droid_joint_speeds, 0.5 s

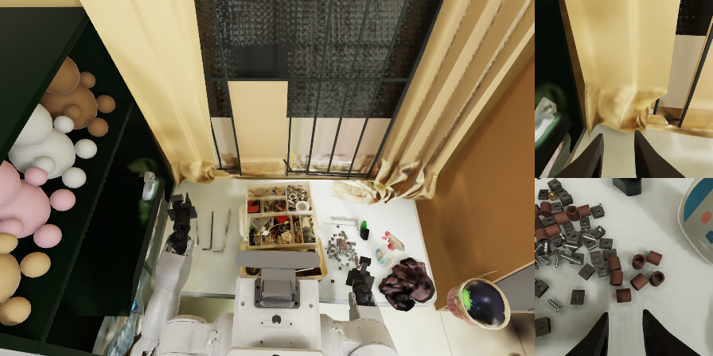R joints 37 -15 -7 123 -31 -37 -22, 359 -354 41, 69 -19 -69, -26 -96 1, 26. L joints -13 29 8 -127 37 31 -23, 555 366 332, 98 14 -16, 14 -99 0, 23. Camera -89 -1 1424, 56 3 -83, 2 -100 -2

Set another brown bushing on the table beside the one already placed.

[-0.13, -0.05, 0.02, -0.14, -0.04, 0.02, 0.00, 0.70, 0.00, 0.00, 0.00, 0.00, 0.00, 0.00, 0.00, 0.73]
